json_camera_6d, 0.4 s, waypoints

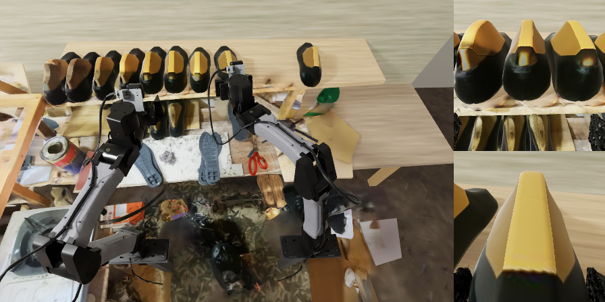R 14 -270 904, -17 -74 65, 98 -15 9, 84. L -267 -163 784, -6 -74 67, 100 -4 4, 94. Camera 952, 0 -52 -85
{"right": {"position": [0.014, -0.270, 0.904], "rotation": [-0.036, -0.658, -0.752, 0.985, -0.151, 0.085], "gripper": 0.084}, "left": {"position": [-0.267, -0.163, 0.784], "rotation": [0.001, -0.674, -0.739, 0.998, -0.044, 0.041], "gripper": 0.094}}

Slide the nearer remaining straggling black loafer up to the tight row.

{"right": {"position": [-0.017, -0.271, 0.917], "rotation": [-0.021, -0.678, -0.734, 0.998, -0.061, 0.028], "gripper": 0.059}, "left": {"position": [-0.267, -0.163, 0.784], "rotation": [0.001, -0.673, -0.739, 0.998, -0.044, 0.042], "gripper": 0.094}}
